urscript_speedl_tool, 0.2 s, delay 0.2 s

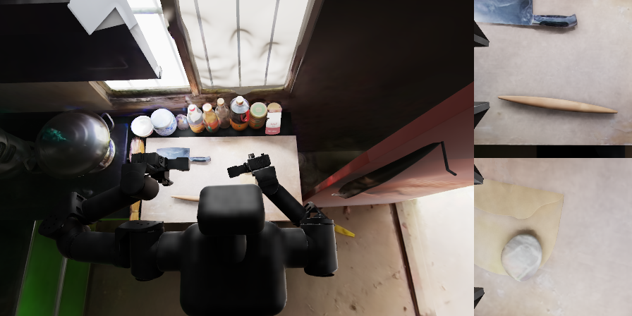R 67 1162 300, -1 99 14, -29 -14 95, 95. L -292 1006 234, 10 100 0, 3 0 -100, 56. Camera 1264, -1 96 29, 100 1 0

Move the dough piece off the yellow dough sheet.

speedl(in_tool([0.008, 0.036, 0.025, 0.08, -0.01, -0.18]), a=5) # right
rq_move(30) # right
speedl(in_tool([0.000, 0.000, 0.000, 0.00, 0.00, 0.00]), a=5) # left
rq_move(125) # left
